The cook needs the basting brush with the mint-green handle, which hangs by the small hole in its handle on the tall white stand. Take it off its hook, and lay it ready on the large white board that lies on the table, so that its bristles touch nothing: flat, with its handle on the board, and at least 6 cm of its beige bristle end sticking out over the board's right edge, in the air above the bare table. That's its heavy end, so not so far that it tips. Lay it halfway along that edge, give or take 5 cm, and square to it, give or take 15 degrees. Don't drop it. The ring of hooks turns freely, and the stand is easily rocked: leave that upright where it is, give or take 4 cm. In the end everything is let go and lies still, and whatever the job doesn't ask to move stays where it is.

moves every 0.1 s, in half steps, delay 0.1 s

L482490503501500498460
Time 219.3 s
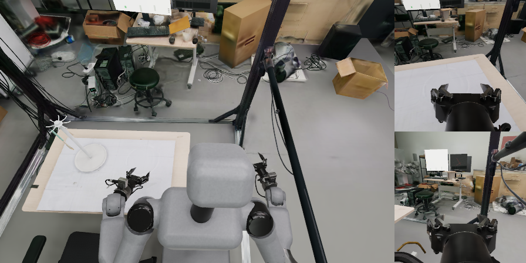C558 R592785391477527594597499524088e598755231 L428786363523557579596499473088e428740215

L463478504501502498460
L441470506502502501460e455476507
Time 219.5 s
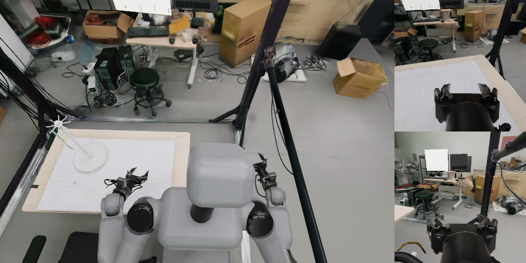C558 R592785391477527594597499524088e598755231 L426785363524557579596498472067e427740215

L433466508503500499479e448468507
L438472504502500501491
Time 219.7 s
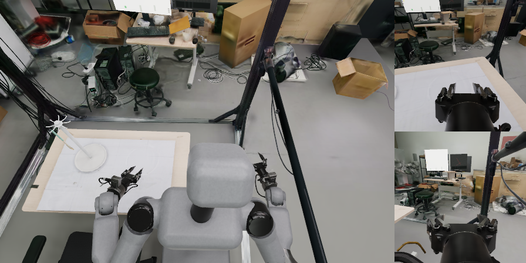C558 R592785391477527594597499524088e598755231 L420781364525555579596497472043e422738216

L436472503502502501500
L434468504503502499500
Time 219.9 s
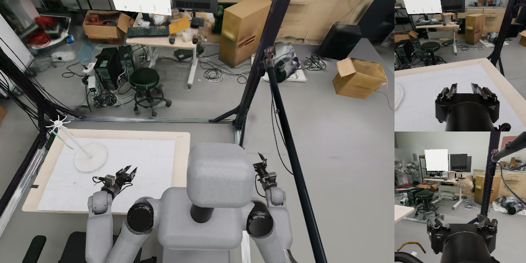C558 R592785391477527594597499524088e598755231 L415778364526555580596497471038e418736217

L426468504503500499500e454464508
L427468502504502498500e451456509
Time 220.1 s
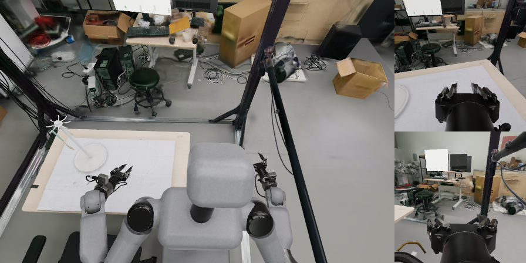C558 R592785391477527594597499524088e598755231 L408774365527553580595497470038e415734218

L427474500503502499500
L425474499503502499500
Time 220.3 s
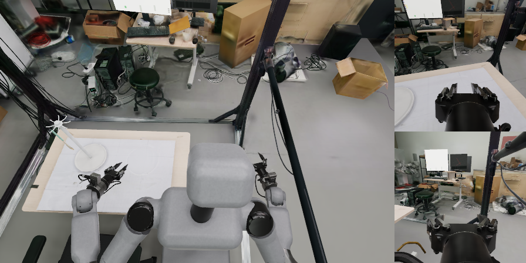C558 R592785391477527594597499524088e598755231 L402771365529552580595496468038e410730219

L428470501504502498500
L424472500504502498500e465474517
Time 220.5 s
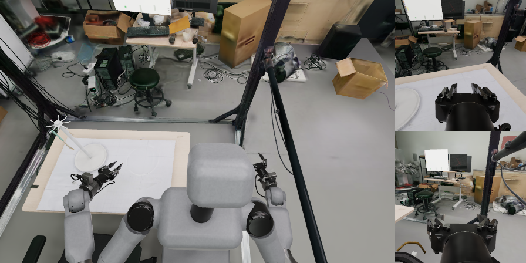C558 R592785391477527594597499524088e598755231 L395768365531551581594496467038e407729221

L427472500504502498500e464472519
L424476496503502499500
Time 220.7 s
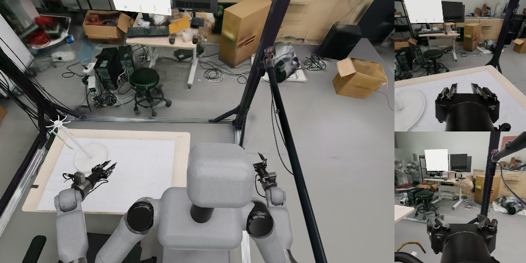C558 R592785391477527594597499524088e598755231 L388765365532549581594495466038e404727222

L426474497505504499500
L425474499505502499500
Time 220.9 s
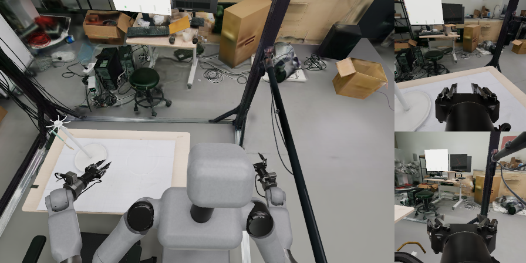C558 R592785391477527594597499524088e598755231 L382762365534547581593495464038e400725225

L422474499505502499500
L425474499505502499500
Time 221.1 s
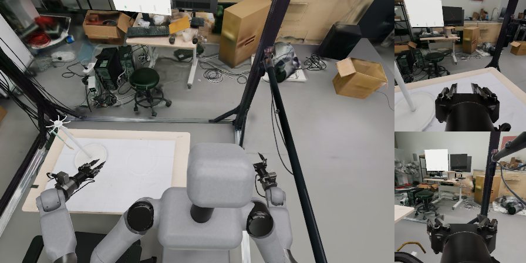C558 R592785391477527594597499524088e598755231 L375759365536546581592495462038e397724227

L424476500505502499500
L426474501505502499500
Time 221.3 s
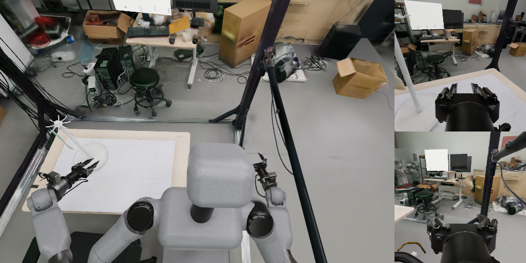C558 R592785391477527594597499524088e598755231 L368757364537544582592495461038e394723230

L424474505505500499500
L424474505505500499500
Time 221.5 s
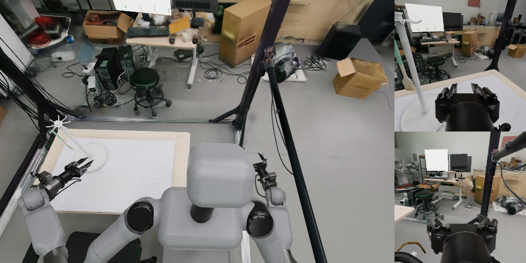C558 R592785391477527594597499524088e598755231 L361754365539542582591495459038e391722234

L425476506505500499500
L424474508505498499500
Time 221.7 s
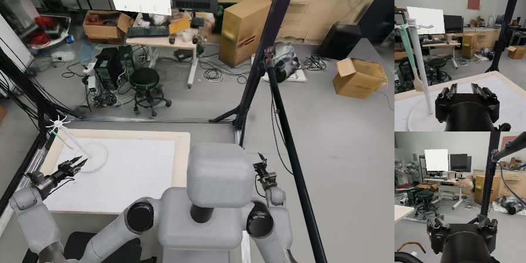C558 R592785391477527594597499524088e598755231 L354752365540540583591496458038e387721238

L426474509505498499500
L427474511506498501500
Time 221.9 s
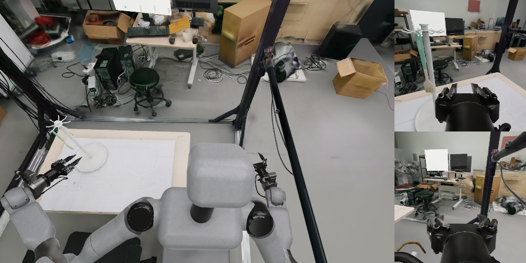C558 R592785391477527594597499524088e598755231 L346749366540538583591496458038e384720243

L427476516506496501500e469468547
L429478515505496499500e469464547
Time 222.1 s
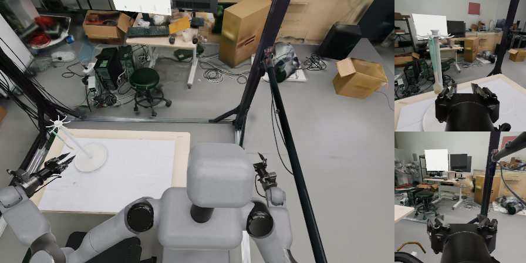C558 R592785391477527594597499524088e598755231 L339746368539536585591498459038e381718247

L458494506
L462494506500496500500
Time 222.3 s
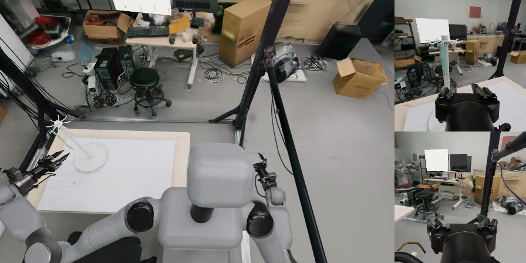C558 R592785391477527594597499524088e598755231 L334743369539534586591498459038e378714252

L462488510
L462484515502496501500
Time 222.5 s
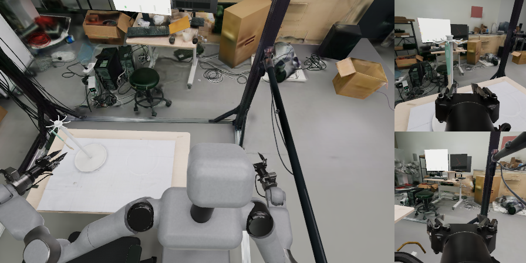C558 R592785391477527594597499524088e598755231 L330743370538534586592498460038e377713254

L466488511
L474492506502498501500e490478522
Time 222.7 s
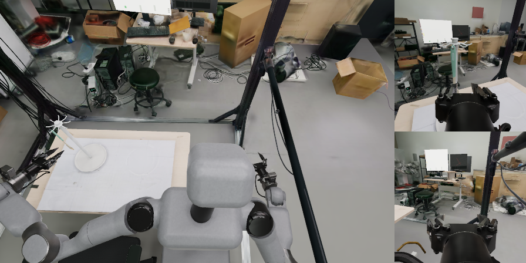C558 R592785391477527594597499524088e598755231 L327741371537534587592499461038e376712258

L485496505e493478512
L487504502
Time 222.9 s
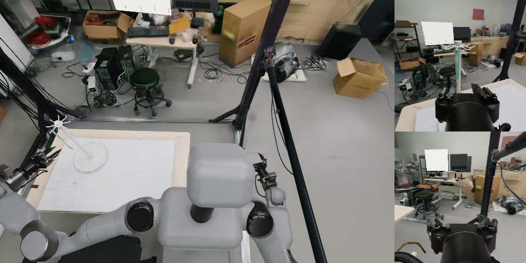C558 R592785391477527594597499524088e598755231 L324739372537533587592500461038e375710259

L486500501
L486496504502498501500
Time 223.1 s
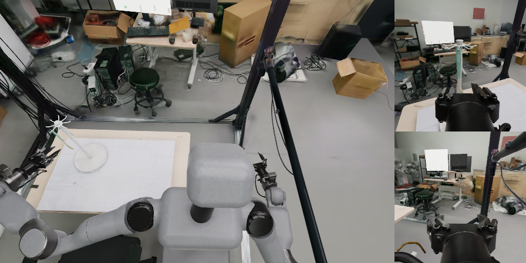C558 R592785391477527594597499524088e598755231 L323740372536533587592499462038e374709261

L488496505
L488496505
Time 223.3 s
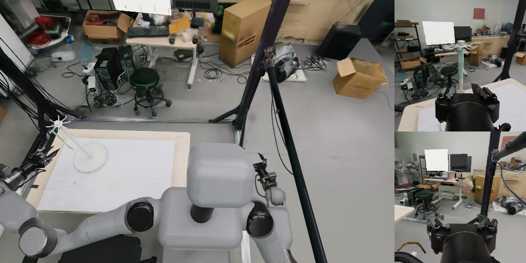C558 R592785391477527594597499524088e598755231 L322739373536533587593500462038e374708262

L488496505
L491498504
